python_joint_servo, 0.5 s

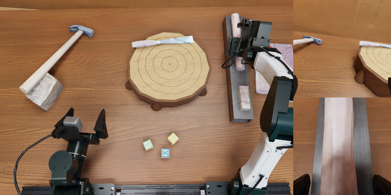R joints -8 122 82 -10 -3 -4, 538 -320 64, 64 -5 -76, -6 -100 1, 68. L joints 2 0 1 -8 9 -10, 239 222 179, 98 -15 -11, -13 -97 19, 98. Camera 32 38 900, 33 0 -94, -2 -100 -1
right.servo_j([-0.137, 2.125, 1.428, -0.174, -0.056, -0.062])
right.gripper.move(0.068)
left.servo_j([0.027, 0.004, 0.025, -0.132, 0.163, -0.177])
left.gripper.move(0.098)

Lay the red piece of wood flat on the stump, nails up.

right.servo_j([-0.278, 1.910, 1.354, -0.261, -0.244, -0.244])
right.gripper.move(0.078)
